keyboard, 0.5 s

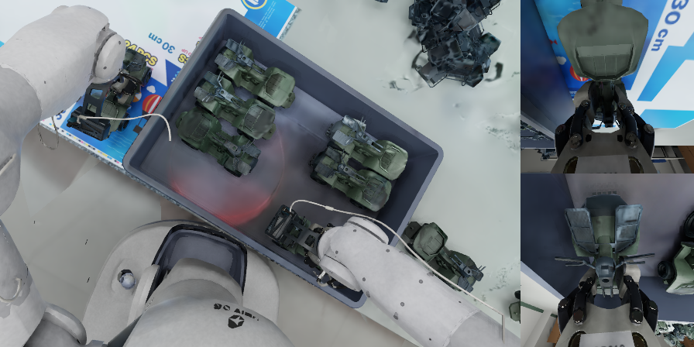R 238 883 -97, -2 100 -4, 57 4 82, 27. L -181 879 234, -1 100 -1, -91 -1 42, 27. Camera 956, 14 99 6, 99 -14 0

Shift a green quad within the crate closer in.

R> d1 f3 w1 z21 L> r63 q4 x27
